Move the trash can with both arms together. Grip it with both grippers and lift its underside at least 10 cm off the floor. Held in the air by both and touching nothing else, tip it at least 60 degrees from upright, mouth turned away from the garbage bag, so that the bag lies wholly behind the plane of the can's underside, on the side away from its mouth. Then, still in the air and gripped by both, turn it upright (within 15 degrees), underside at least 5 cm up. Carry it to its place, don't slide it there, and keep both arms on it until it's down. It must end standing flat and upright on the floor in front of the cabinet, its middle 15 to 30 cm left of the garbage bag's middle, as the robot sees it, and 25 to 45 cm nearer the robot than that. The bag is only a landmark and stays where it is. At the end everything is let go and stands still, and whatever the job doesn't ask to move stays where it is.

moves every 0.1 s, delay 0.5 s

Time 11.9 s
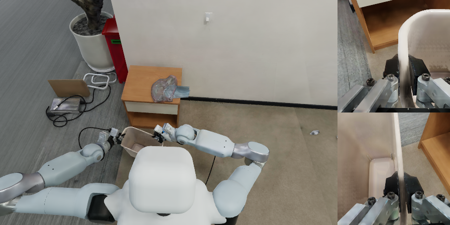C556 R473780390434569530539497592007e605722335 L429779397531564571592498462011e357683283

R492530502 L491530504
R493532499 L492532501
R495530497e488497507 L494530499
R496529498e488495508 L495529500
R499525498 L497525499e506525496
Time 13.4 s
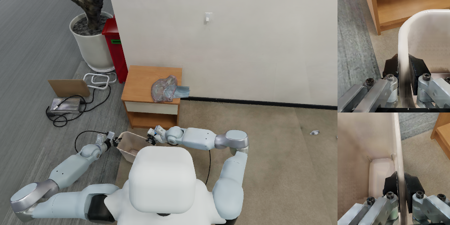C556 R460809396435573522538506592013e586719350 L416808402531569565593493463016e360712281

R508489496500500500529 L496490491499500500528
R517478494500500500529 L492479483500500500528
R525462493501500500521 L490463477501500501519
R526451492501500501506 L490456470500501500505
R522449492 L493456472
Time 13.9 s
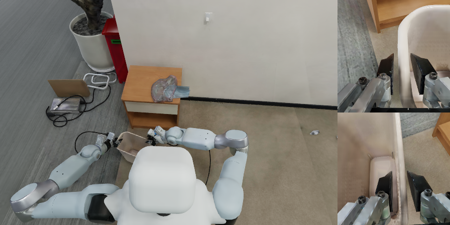C556 R460809395435573521537506593021e587718349 L416809402531570564593493463022e360709281

R519452493e524463493 L494464472498502502500
R509471495e512473498 L499482481
R503490500 L502494493
R501501498 L503500497
L502499500
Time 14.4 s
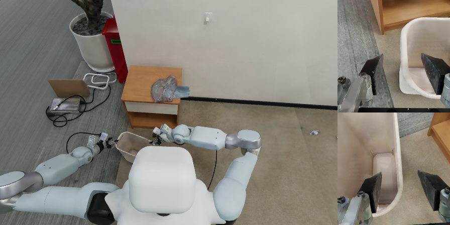C556 R471795392436573522538506592049e598711346 L410793393531569566593492464050e357680285

hold
hold
hold
hold
hold
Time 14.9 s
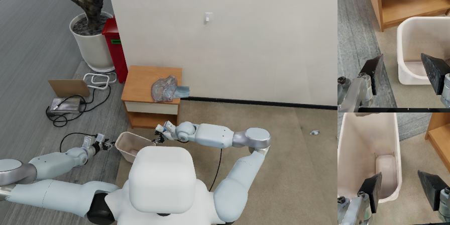C556 R474785390435573522537506593049e603702344 L408786387531570564593493463050e362660290

hold
hold
hold
hold
hold
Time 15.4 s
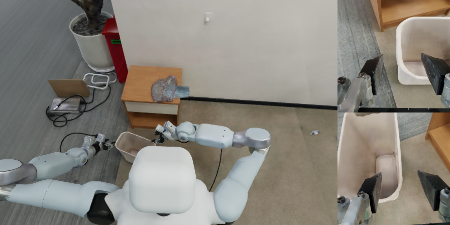C556 R474785390435573522537506593049e603702344 L409786387531570564593493463050e362660290

hold
hold
hold
hold
hold
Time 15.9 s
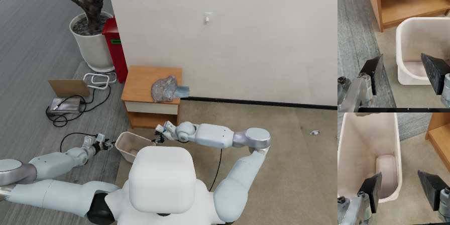C556 R474785390435573522537506593049e603702344 L409786387531570564593493463050e362660290

hold
hold
hold
hold
hold
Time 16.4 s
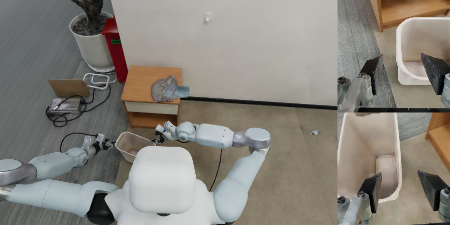C556 R474785390435573522537506593049e603702344 L409786387531570564593493463050e362660290

done
